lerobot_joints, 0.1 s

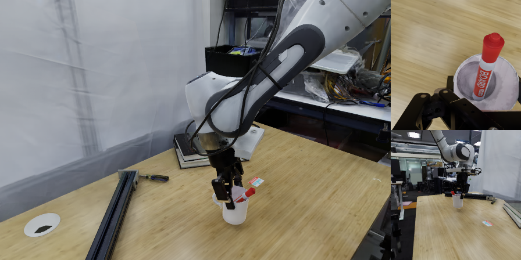R joints 8 37 5 -101 -4 120 3, 558 121 94, -32 -7 -94, -19 98 -1, 72. Camera 285 643 573, 56 -71 -42, -79 -62 -1
{"j1.pos": 7.9, "j2.pos": 36.9, "j3.pos": 4.9, "j4.pos": -100.7, "j5.pos": -3.7, "j6.pos": 119.9, "j7.pos": 2.7, "grip.pos": 82}

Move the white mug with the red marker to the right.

{"j1.pos": 4.7, "j2.pos": 30.9, "j3.pos": 3.9, "j4.pos": -108.1, "j5.pos": -3.6, "j6.pos": 120.5, "j7.pos": -1.1, "grip.pos": 36}
